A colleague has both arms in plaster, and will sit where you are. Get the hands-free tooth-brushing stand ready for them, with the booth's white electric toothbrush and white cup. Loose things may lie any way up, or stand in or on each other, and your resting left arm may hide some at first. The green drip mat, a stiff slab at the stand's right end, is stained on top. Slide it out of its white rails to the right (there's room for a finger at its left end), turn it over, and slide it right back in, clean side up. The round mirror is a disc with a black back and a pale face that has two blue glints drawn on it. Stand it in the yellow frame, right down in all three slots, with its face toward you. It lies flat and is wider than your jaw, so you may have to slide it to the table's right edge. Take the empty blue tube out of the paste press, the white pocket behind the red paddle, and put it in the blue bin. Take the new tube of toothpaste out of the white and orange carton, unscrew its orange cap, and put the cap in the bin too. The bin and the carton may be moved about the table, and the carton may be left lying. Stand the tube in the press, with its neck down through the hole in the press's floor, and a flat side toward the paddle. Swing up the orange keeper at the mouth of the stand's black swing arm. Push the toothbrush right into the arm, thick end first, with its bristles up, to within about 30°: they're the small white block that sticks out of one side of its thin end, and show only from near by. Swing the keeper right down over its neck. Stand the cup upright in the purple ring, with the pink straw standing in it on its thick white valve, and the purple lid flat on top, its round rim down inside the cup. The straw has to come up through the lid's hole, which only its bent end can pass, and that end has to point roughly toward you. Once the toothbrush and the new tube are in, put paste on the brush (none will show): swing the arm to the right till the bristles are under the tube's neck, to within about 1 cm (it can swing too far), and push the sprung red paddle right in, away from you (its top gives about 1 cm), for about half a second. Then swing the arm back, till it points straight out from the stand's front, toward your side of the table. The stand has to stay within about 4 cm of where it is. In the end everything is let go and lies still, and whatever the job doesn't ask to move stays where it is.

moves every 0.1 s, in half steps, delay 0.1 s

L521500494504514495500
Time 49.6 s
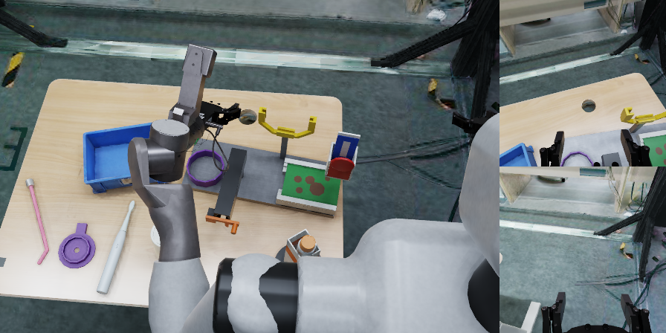C561 R626744423493557582600502507070e627706288 L483713407528558577594499467071e475704281

L542500485507528490500
L539506480507532490493
L535508479507530490493
L537508480508530488492
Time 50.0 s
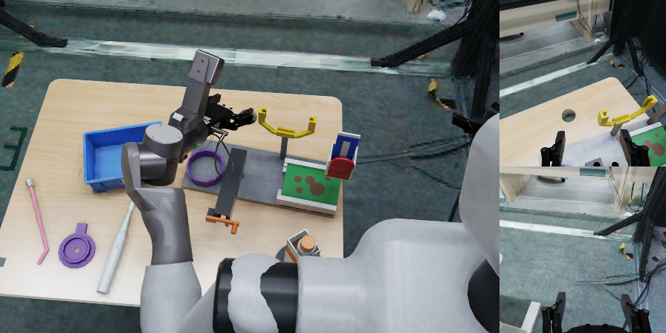C561 R626744423493557582600502507070e627706288 L491713405545552573587495450069e473703280

L539506480508532488495
L539506482507532490494
L543506481507532490500
L549506481508532488494
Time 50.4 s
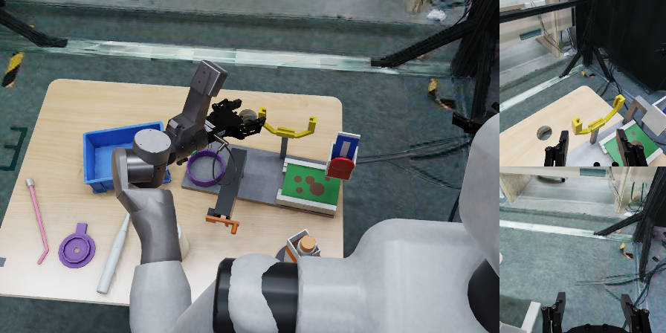C561 R626744423493557582600502507070e627706288 L501713401567541562570492429059e469701280

L549506483506534487500e465482521
L549506483506534487494e457478527
L546510480507534492500
L548508479507534490494
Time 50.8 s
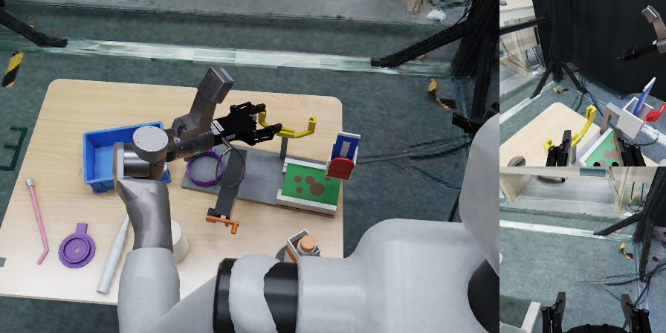C561 R626744423493557582600502507070e627706288 L511713397584531545550491414052e463698285

L549504483508534488500e477484543
L549504483508534488494e473480548
L548510479507534490500
L554508480507534490494
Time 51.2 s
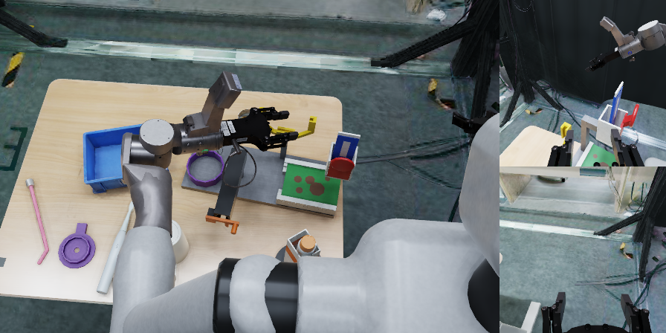C561 R626744423493557582600502507070e627706288 L519713393594521528530494405047e460696292

L559504484508534488495e478470567
L565506484507530492494
L565516484504524495500
L558508486504520493500
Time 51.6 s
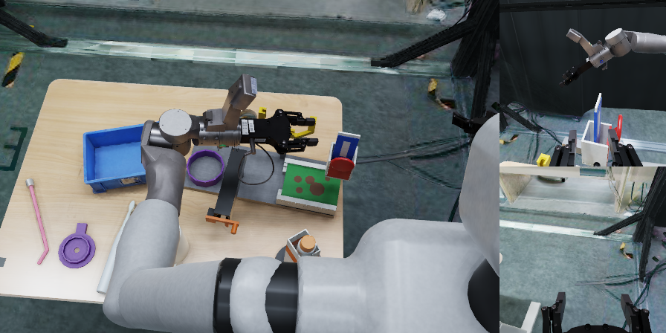C561 R626744423493557582600502507070e627706288 L533714389599511505505499400039e458692305

L548508491501512498500e499486533
L541506495
L535506494500504500500
L529504494
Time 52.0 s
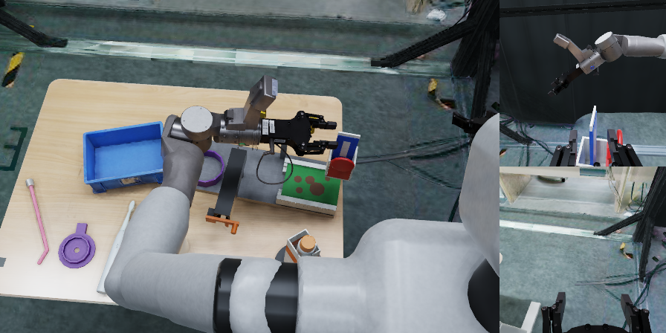C561 R626744423493557582600502507070e627706288 L542714388600509498498500400038e459690311

L524504497e489484516
L520504497e482478518
L517508492501504502500
L514504494
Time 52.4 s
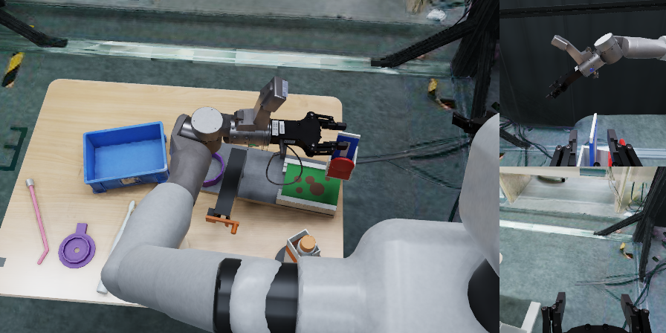C561 R626744423493557582600502507070e627706288 L546715388600508498498500400038e458689313

L513502498
L515504498e492486512
L514502496e487482515
L506504495499502502463
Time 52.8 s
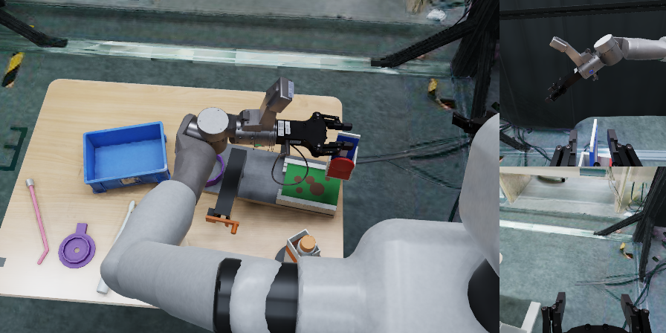C561 R626744423493557582600502507070e627706288 L549715388600508497497500400038e458688314

L503502497499502502463
L501502498499500502476
hold
L501504498
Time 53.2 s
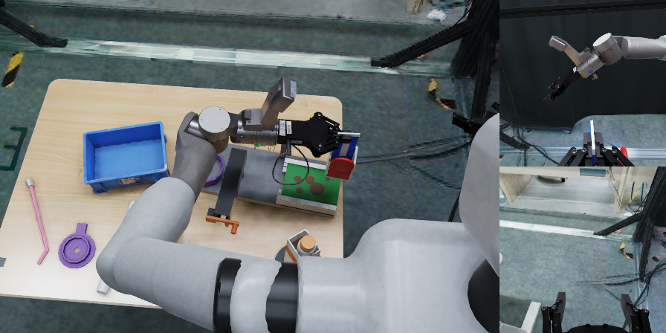C561 R626744423493557582600502507070e627706288 L549715387600509497496501400005e456686315

L501504496
L501504496
L501504496
L501504498
L501504498
L501504498
L501504498
L501504498
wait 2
L500454500
L500406500
L498374501
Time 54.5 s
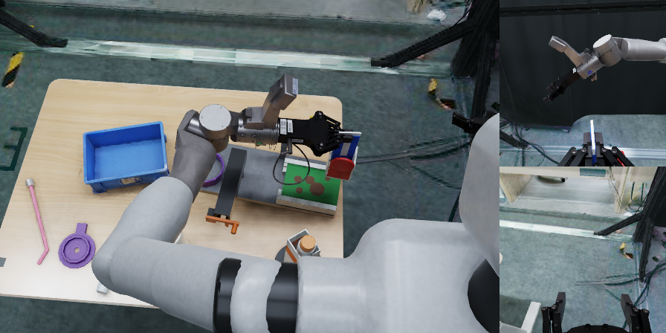C561 R626744423493557582600502507070e627706288 L550711387599510497497498400005e454684314

L493368504
L464420508506496508496
L437470517508490517496
L427494520504486520497
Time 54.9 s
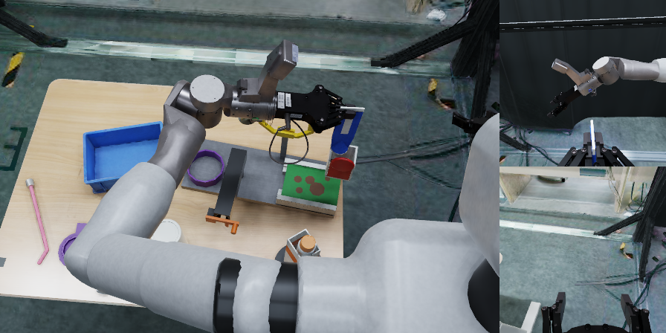C561 R626744423493557582600502507070e627706288 L545693387599513498498499400005e447677313

L430506517505486518497
L431514515505488518497
L431520515503488518497e470458481
L452508513503492511497
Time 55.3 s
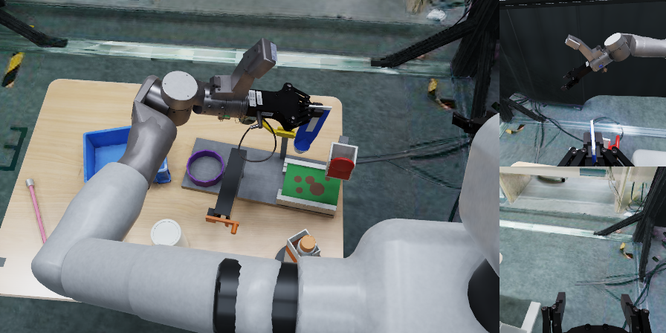C561 R626744423493557582600502507070e627706288 L533696390596526506506501400005e440670308

L453514509502492513497
L442520512503490518497
L431526513503488520497
L455512512503492511497
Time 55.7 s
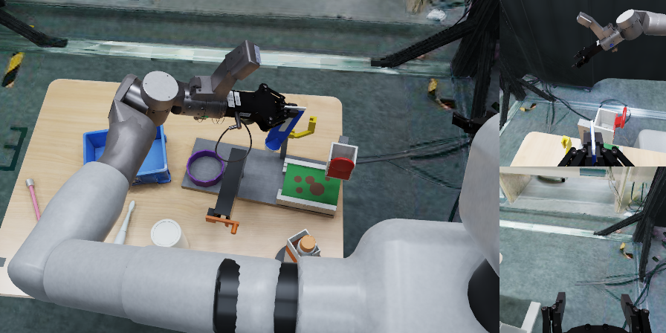C561 R626744423493557582600502507070e627706288 L520701393592538514514504401005e436663305

L452512513503492511497
L440514518504490516497
L430518519505488518497
L452508515505490512497
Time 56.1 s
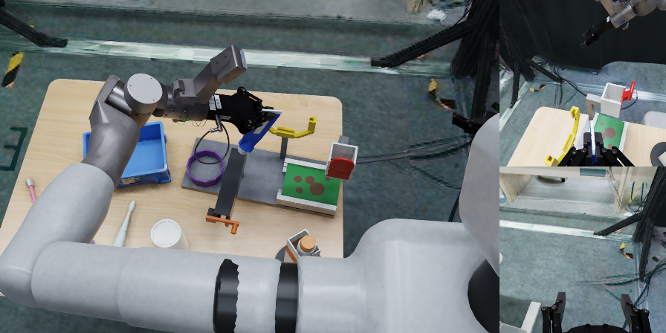C561 R626744423493557582600502507070e627706288 L509706395586547520519507402005e433658302

L450510512502490513497
L441514516503490518497
L432518519505488518497
L452510515503492511497
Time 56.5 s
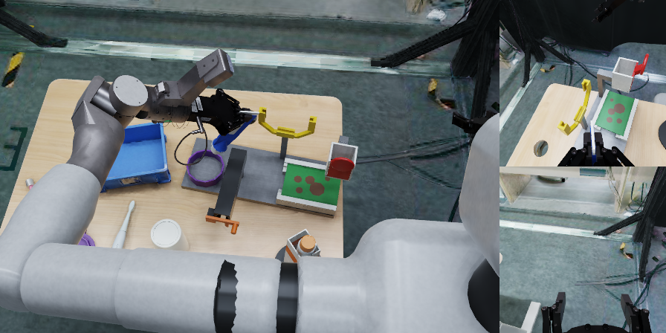C561 R626744423493557582600502507070e627706288 L498710397578556527526511404005e432654300

L453512511502492513497
L442516514504490516497
L433520516503488518497
L453514511502492513497
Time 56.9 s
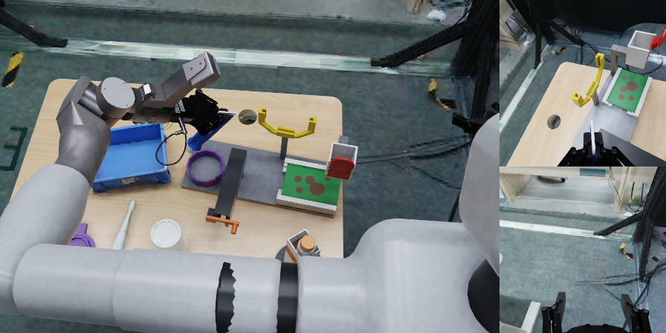C561 R626744423493557582600502507070e627706288 L486714400570563533531515406005e431650298

L453516509500492513497
L442522512502490515497
L431526513503488520497
L454518507500492513497
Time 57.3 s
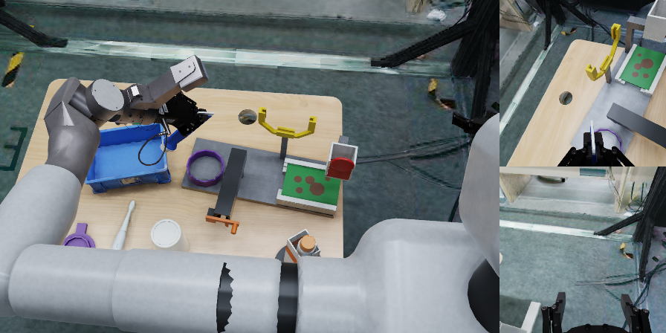C561 R626744423493557582600502507070e627706288 L475719402560570539535520409005e430648298

L454518507500492513497
L442522512502490515497
L433526514501488517497
L453518509500492513497
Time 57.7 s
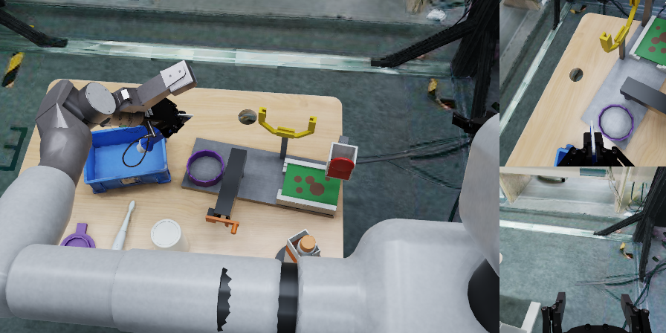C561 R626744423493557582600502507070e627706288 L463723404549576543539525411005e430647297

L455518510500492513497
L446526513501490517497
L439530515503488518497
L461518511503492511497
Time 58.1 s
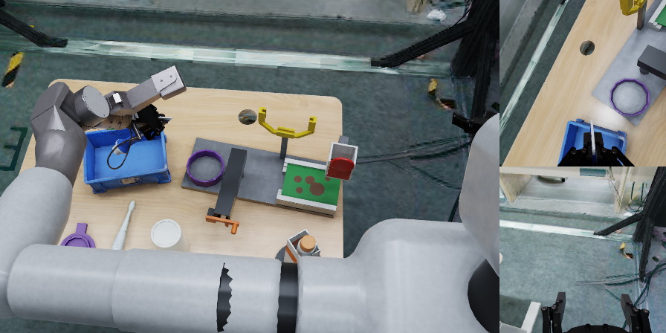C561 R626744423493557582600502507070e627706288 L452729407537580547542531414005e430648298

L468530509499492512497
L462548514497490518497
L462556516497488518497
L480534513499492510497e510534507
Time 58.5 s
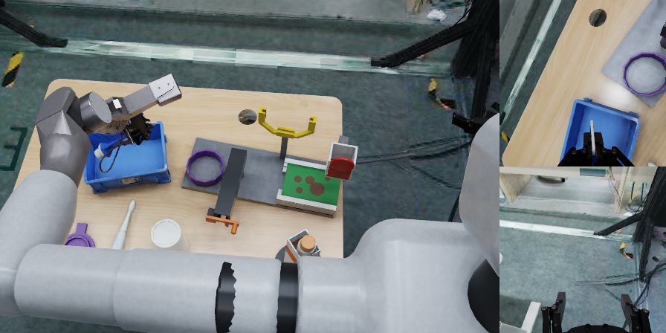C561 R626744423493557582600502507070e627706288 L443737408523585548543535417005e431652299

L490540512497494510497e514540510
L491552516496492513497
L495562517496492513497
L500542513497496510497
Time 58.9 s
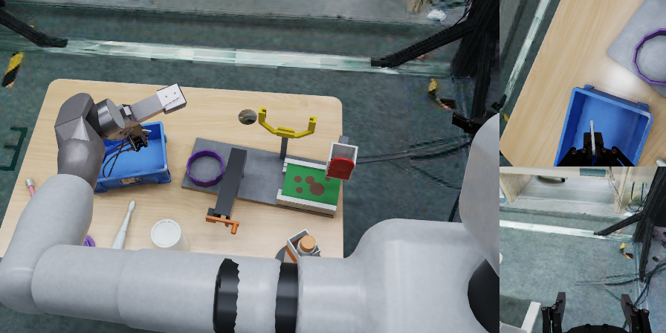C561 R626744423493557582600502507070e627706288 L439748410512588546544537418005e434660302

L503540511496496507497
L502540513495494509497
L508542509496496507497
L505532510498498506497
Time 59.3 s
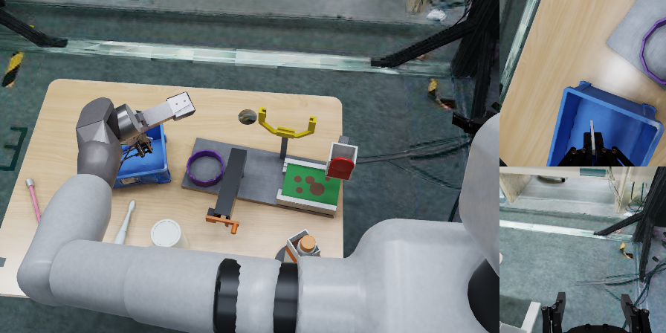C561 R626744423493557582600502507070e627706288 L438757412504590543544537418005e438667306

L502526509496496505497
L504520507
L504514507499498502497
L501508504
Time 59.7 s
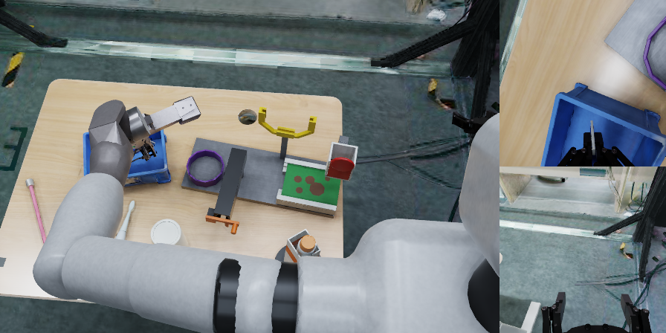C561 R626744423493557582600502507070e627706288 L438763412500591541545536418005e441670309

L503508505
L503510505
L503512503
L503510503
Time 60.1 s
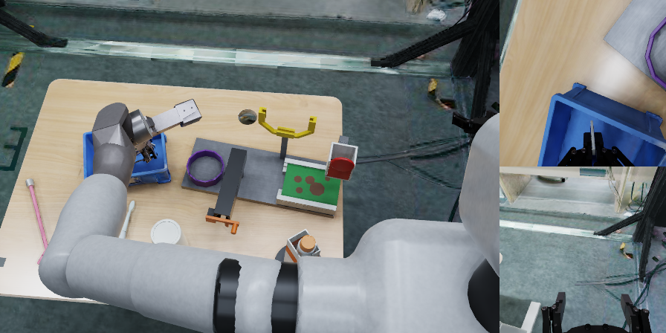C561 R626744423493557582600502507070e627706288 L438765412499591540545537418005e442671310

L503506503
L503502503
L503498503
L503496505
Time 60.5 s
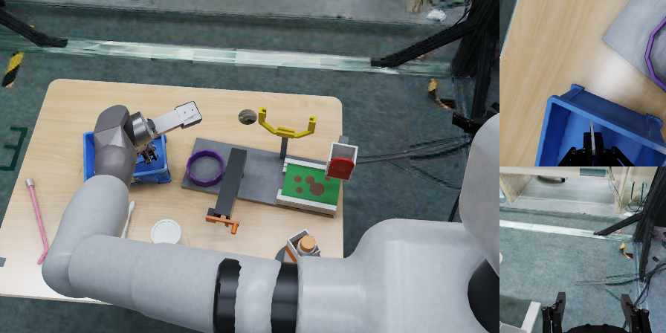C561 R626744423493557582600502507070e627706288 L438767413499591541545537418005e443672310

L503496505
L503496503
L503498503
L503498503
L503498503
L503498503
L503498503
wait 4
L500498500500500500523
L500500500500500500523
L500500500500500500517
hold
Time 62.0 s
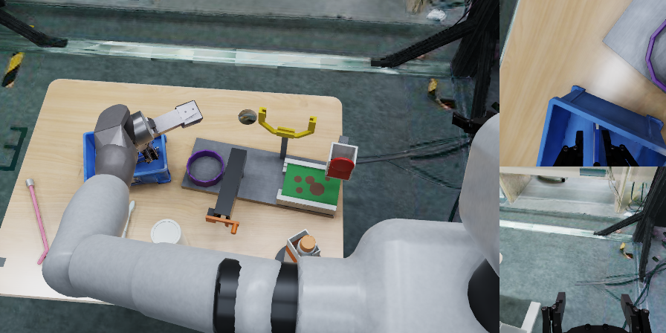C561 R626744423493557582600502507070e627706288 L439767413499591541545537418023e443672311

hold
hold
hold
L500452492
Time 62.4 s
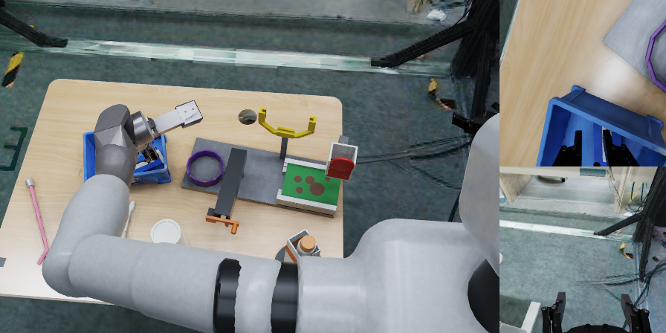C561 R626744423493557582600502507070e627706288 L439767413499591541545537418026e442671310

L501406484
L520402468495512496500
L544422450490522491500
L552460444488524490500
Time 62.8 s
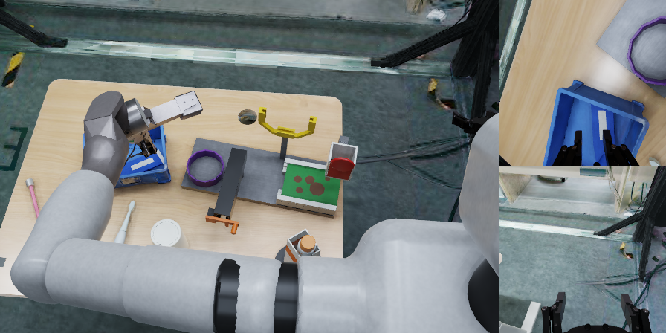C561 R626744423493557582600502507070e627706288 L441754409501592538543534416026e437664306

L548486450488524492500
L544498459488520492500
L542500456488520490500
L548504450486524490500
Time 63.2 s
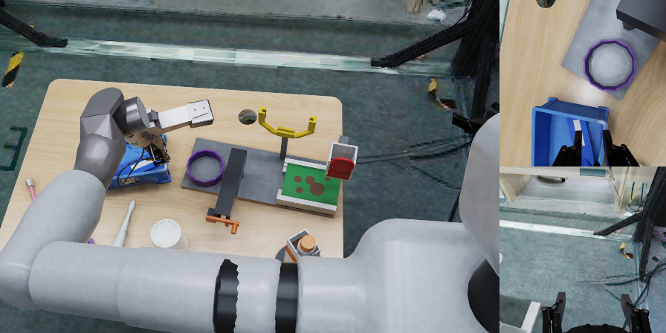C561 R626744423493557582600502507070e627706288 L451749399513595529530524408026e433658302

L541504454488520492500
L543504454488520492500
L549504448484522491500
L543504454486520492500
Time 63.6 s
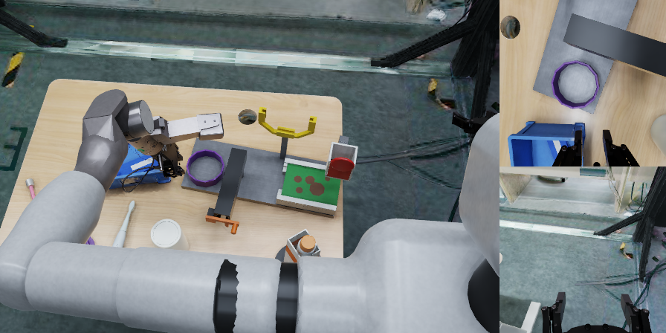C561 R626744423493557582600502507070e627706288 L460749390524596518517514402026e433656301

L543504461490520491500
L545506461490518491500
L542508463490516493500
L531506472491512495500
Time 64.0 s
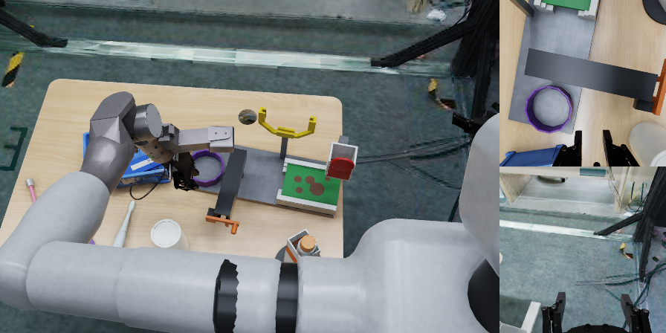C561 R626744423493557582600502507070e627706288 L469750381531595506503505400026e433657302

L522512483495508496500
L517518491
L515520492
L511518491
